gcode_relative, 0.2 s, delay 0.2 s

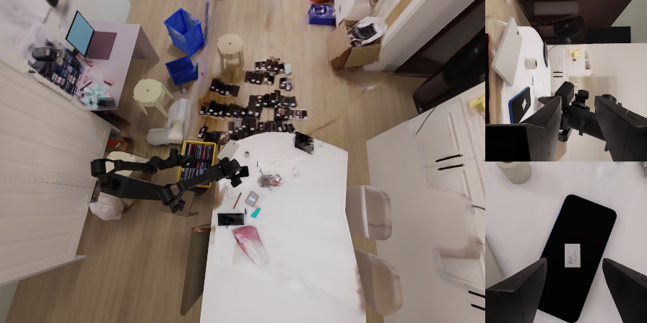R 302 -518 70, 31 -30 -90, -69 -72 -1, 49. L 295 -244 150, 54 -84 1, -1 0 100, 30. Camera 110 -617 1182, 24 6 -97, 28 -96 1

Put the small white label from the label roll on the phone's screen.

T1 G91 G1 X-1.2 Y1.8 Z10.7 A0.0 B0.0 C0.0 S49.6
T2 G91 G1 X0.0 Y0.0 Z0.0 A0.0 B0.0 C0.0 S30.2
